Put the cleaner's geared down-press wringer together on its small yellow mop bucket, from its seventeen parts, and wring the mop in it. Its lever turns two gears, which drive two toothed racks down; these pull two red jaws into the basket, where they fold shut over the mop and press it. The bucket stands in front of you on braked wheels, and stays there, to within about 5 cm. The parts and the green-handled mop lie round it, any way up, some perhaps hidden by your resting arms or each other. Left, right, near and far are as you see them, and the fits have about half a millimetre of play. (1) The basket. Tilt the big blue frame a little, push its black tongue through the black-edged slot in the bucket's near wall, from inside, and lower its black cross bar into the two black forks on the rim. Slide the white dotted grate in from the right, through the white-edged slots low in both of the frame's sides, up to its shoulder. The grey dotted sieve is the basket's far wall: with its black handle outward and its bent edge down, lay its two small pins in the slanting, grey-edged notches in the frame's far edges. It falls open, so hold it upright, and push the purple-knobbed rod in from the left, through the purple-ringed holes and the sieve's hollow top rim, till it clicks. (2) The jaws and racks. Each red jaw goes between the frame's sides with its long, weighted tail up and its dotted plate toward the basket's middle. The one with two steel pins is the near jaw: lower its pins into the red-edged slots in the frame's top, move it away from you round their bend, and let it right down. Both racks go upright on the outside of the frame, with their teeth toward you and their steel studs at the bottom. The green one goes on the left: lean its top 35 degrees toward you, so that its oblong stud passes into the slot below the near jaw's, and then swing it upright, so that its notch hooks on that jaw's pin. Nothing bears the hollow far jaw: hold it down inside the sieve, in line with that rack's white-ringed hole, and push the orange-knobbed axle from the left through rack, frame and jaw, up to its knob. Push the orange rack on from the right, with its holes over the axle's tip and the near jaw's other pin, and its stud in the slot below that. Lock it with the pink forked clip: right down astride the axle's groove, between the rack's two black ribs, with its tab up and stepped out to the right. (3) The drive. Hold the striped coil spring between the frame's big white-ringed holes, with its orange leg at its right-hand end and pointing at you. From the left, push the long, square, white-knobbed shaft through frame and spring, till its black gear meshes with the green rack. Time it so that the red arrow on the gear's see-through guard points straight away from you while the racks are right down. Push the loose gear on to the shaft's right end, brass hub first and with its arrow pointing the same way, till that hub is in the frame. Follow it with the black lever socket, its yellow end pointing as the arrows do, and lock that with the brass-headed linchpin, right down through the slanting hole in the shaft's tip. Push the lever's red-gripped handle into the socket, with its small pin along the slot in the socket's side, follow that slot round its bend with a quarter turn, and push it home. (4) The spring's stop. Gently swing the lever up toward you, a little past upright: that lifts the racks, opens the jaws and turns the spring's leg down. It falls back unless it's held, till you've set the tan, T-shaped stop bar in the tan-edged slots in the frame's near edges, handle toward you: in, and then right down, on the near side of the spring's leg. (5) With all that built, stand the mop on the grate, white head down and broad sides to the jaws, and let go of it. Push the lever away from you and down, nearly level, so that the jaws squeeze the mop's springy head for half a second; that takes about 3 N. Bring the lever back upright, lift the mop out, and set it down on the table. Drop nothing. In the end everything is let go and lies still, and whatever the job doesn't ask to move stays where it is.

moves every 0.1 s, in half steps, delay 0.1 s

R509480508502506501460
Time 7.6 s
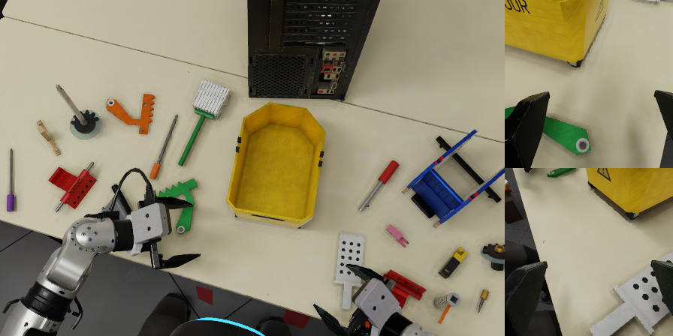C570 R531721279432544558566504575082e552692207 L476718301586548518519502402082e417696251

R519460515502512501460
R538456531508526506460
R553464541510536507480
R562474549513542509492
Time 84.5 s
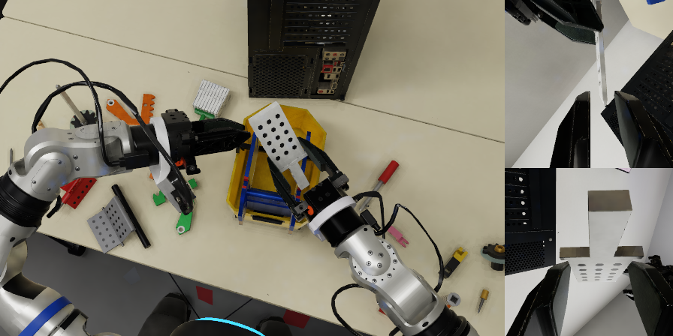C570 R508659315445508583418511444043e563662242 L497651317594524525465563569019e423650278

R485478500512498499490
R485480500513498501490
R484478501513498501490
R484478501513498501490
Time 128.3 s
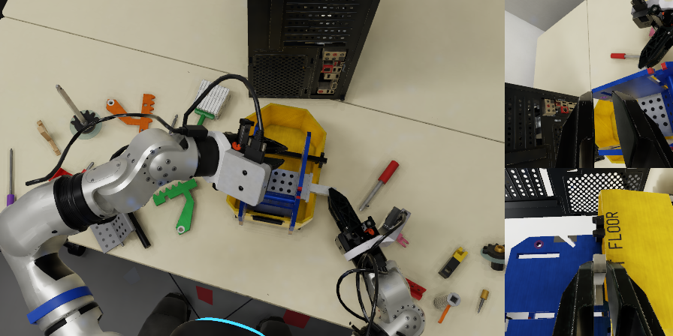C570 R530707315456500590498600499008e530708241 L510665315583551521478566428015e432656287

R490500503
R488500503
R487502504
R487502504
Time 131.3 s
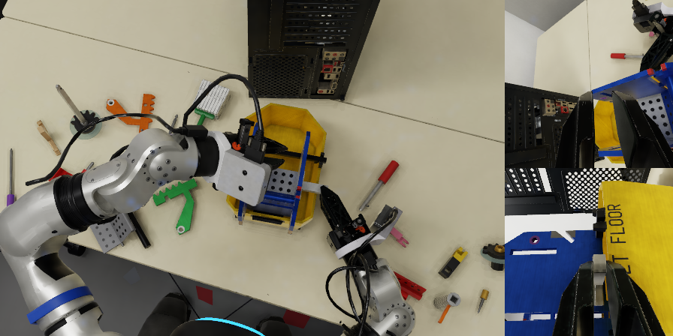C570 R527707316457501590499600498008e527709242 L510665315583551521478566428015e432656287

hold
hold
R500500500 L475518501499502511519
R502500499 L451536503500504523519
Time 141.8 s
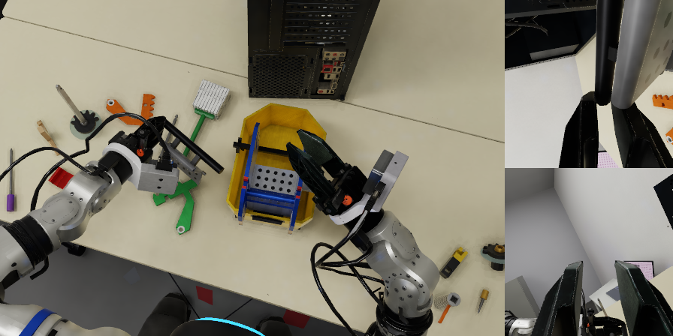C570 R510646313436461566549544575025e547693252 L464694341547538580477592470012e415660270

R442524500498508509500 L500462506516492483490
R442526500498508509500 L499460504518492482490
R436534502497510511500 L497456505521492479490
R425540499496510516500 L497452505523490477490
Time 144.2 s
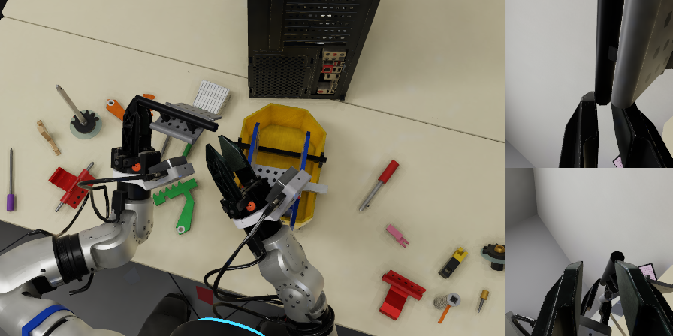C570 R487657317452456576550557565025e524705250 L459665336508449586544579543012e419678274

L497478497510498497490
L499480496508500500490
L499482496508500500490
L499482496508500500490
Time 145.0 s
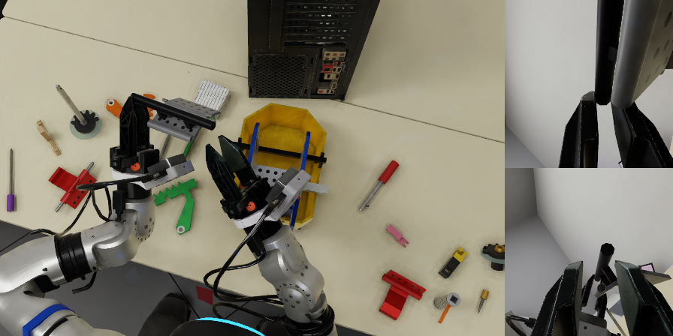C570 R487657317452456576550557565025e524705250 L458662336506445583545576547012e419679275

hold
hold
hold
hold
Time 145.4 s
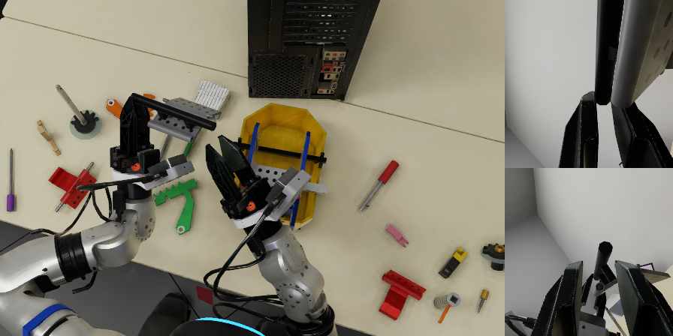C570 R487657317452456576550557565025e524705250 L459662336506444583545576548012e419679275

Re506498500 Le500500500
R494494514501500502500
R491490526501500504500
R492496523e496490516 Le500500500
R496500522501502502500
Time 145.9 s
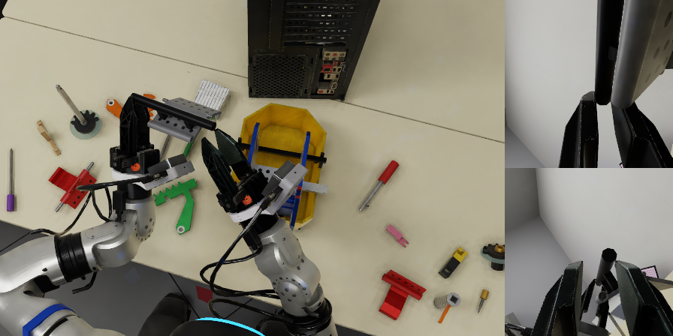C570 R486656319452454575549557566025e524704252 L458662336506444583545576548012e419679275

R496500514
R494496516
R496498509e503494510 Le500500500
R495496512
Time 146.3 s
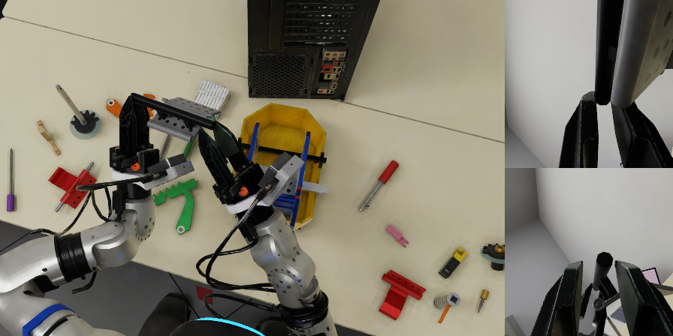C570 R484655322453454575549557566025e523703254 L458662336506444583545576548012e419679275

R496496514
R494494514
R497496511
R497496511
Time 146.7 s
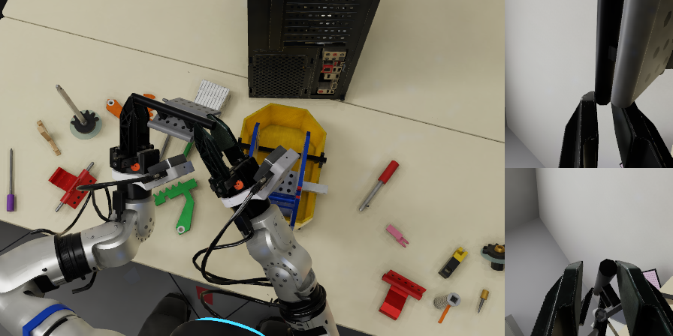C570 R483654323453454575550556566025e523701256 L459662336506445583545576548012e419679275

R498496513
R499496511
R502498508
R505498505
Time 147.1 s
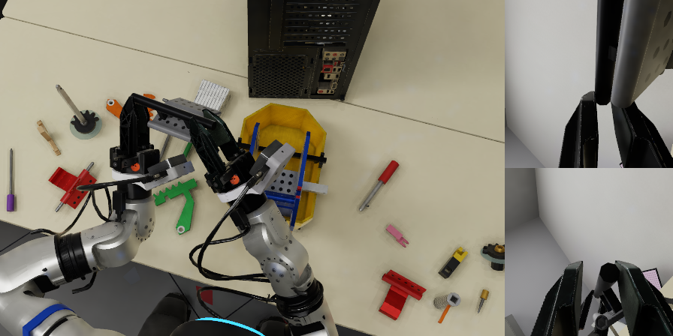C570 R482654325452454575549557566025e522700257 L459662336506445583545576548012e419679275

R505498503501500502475
R505498503501500502475
R502496499501500502488
R502496501501500502488
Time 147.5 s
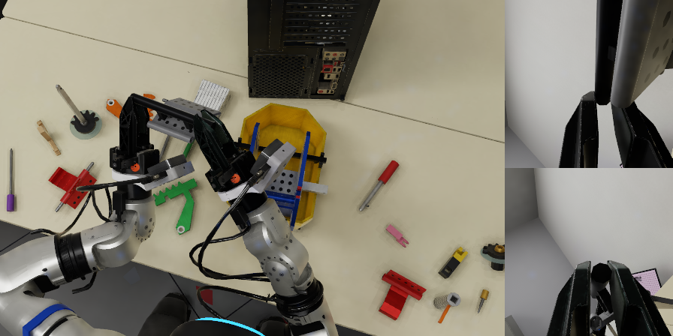C570 R482654325453454575550557566012e522700257 L459661335506444583545575548012e419679275

R502496501501500502488
hold
hold
hold
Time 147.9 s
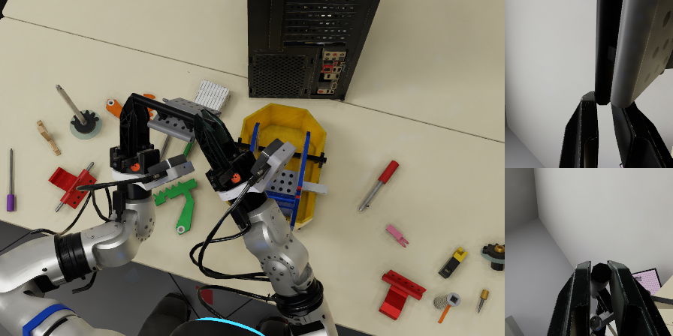C570 R482654325453454575549557566012e522700257 L459662335506444583545575548012e419679275

hold
L498502501500500500514
L498502501500500500513
L498502501500500500510
R498504499
R498506499
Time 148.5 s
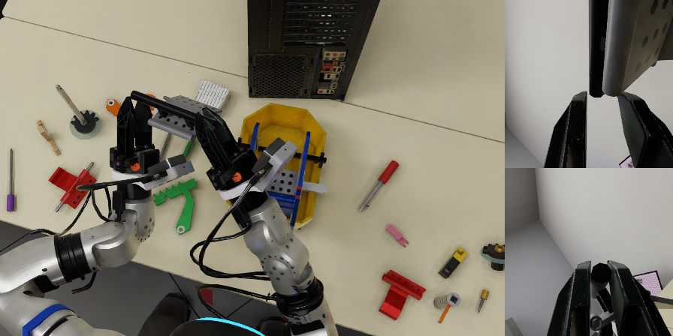C570 R483653326454453575549557566012e522700258 L459662336506445583545576547023e419679275

R498506499
R498504499 L499506488
L498512478
L501514473
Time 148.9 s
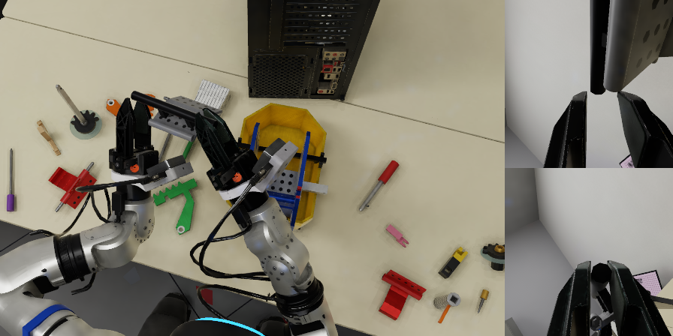C570 R483653325454453575549557566012e522700257 L458663335506445583545576547023e419679274

L503506482
L502504485
L502504485
L503506482
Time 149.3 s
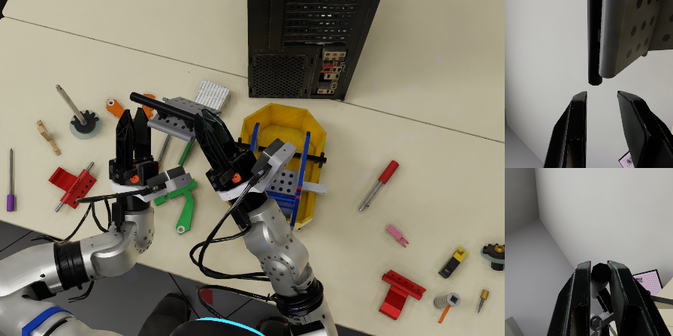C570 R482653325453453575549557566012e522700257 L458665332505445584545576547023e418680273

L503504482
L503506482
L503506482
L502502487
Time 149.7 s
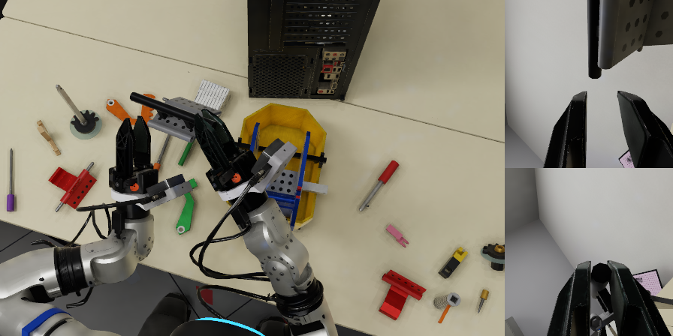C570 R482653325453453575549557566012e522700257 L458667329505445583544576547023e418680272

L504500493
L503498497
L503498497
L503498497
L503498497
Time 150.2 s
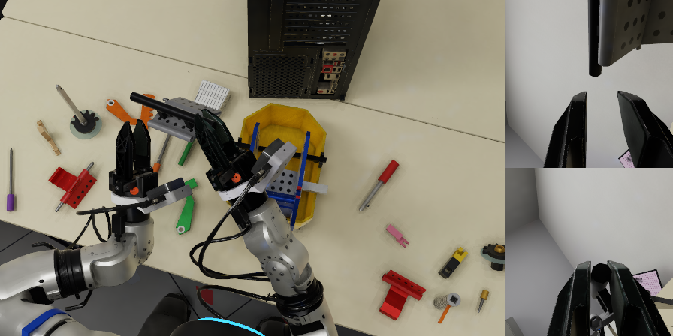C570 R482653325453454575549557566012e522700257 L458667329506445583544576547023e417681271

L503498497
hold
hold
hold
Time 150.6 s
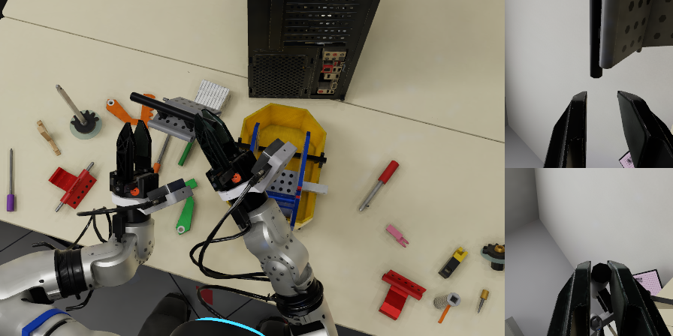C570 R482653325453454575549557566012e522700257 L458667328506444583545576548023e418681271

hold
R518506499494506500490 L497510497493500496500
R537512498489514499490 L493518496488500493500
R554506514480522497490 L487518518475502486500
R563498532477530498490 L484512540467502485500
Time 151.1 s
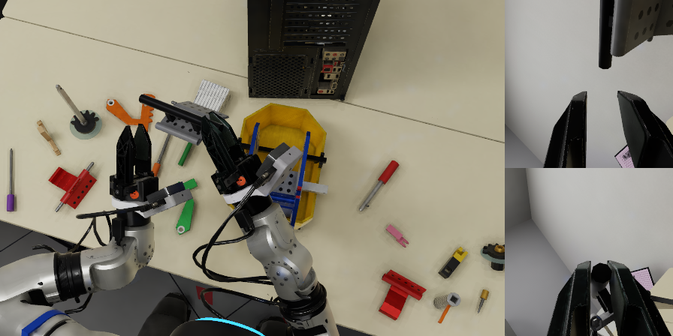C570 R486655325457458580553560560012e523701257 L457669328505448585546577544023e417681271

R564496544472534497490 L481508551461504480500
R568498547470536498490 L479508552461504480500
R568498547470536498490 L479508550462504477500
R568504549468536499490 L478508546462504477500
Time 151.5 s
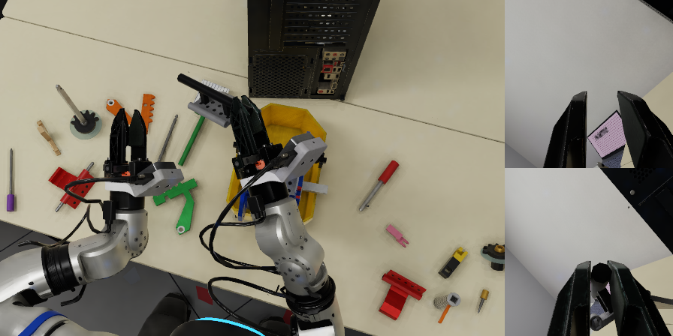C570 R496654332474472592564566539012e524697261 L455671336502468595555579526023e416677270

R570506549466536499490 L477508542462504475500
R572508548467536501490 L476506540464504475500
R578510547466534504490 L482502526476504482500
R582514545464534506490 L489496513491502490500
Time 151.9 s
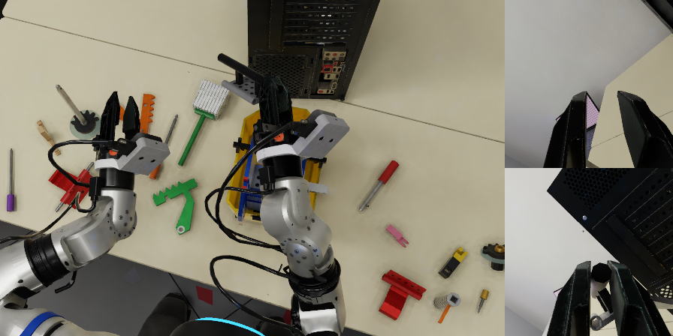C570 R507654340494490599570571511012e524690266 L451673342502489599566575507023e415674270

R584518541465530510490 L495494505e500506500
R587520536466528514490 L497496503e502508501
R563516524476518511490 L495494504
R561516518477514515490 L495492504
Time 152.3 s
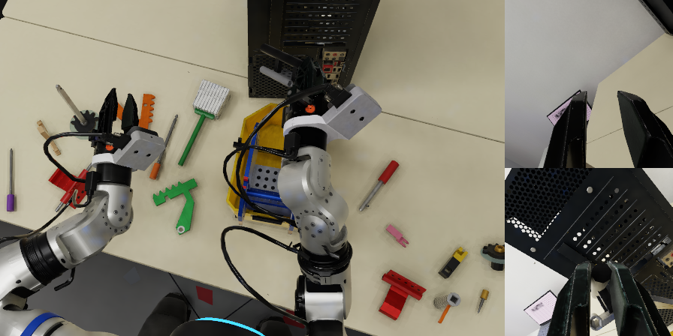C570 R521657346511510599565574485012e525683271 L451673343503491600568573504024e415674270

R569520516476514519490 L497496503
R560512512480512518490 L498496501
R558518506481508522490
R565522502481506528490
